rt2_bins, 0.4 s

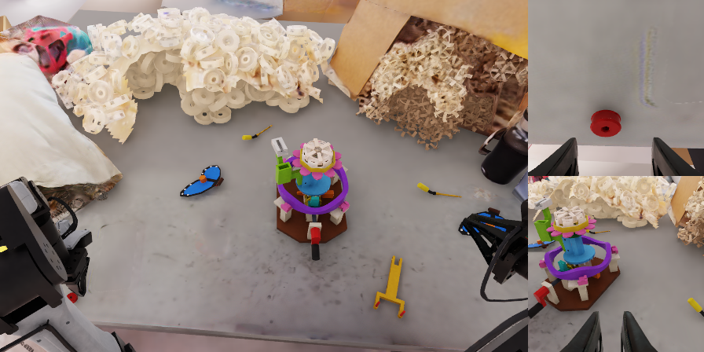R 295 -326 227, 74 63 -21, 64 -77 -5, 15. L 152 419 36, -27 -6 -96, 16 -99 1, 49. Camera -66 -12 752, 62 8 -78, 13 -99 0

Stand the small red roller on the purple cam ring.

0 128 128 128 128 128 128 213 126 128 121 129 128 127 130
